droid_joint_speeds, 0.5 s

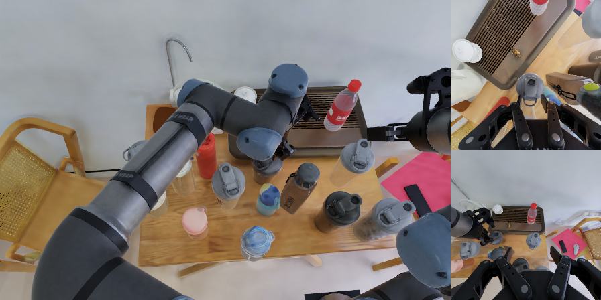R joints -72 -52 -112 -77 80 16, 371 -365 417, 49 -1 -87, 0 -100 1, 88. L joints -122 -108 -85 -76 90 20, 451 -140 204, 0 0 -100, -79 -61 0, 49. Camera 63 13 997, 45 -3 -89, -7 -100 0

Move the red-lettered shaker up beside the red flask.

[0.00, 0.00, 0.00, 0.00, 0.00, 0.00, 0.00, 0.12, 0.30, -0.28, -0.03, 0.00, -0.96, 0.44]
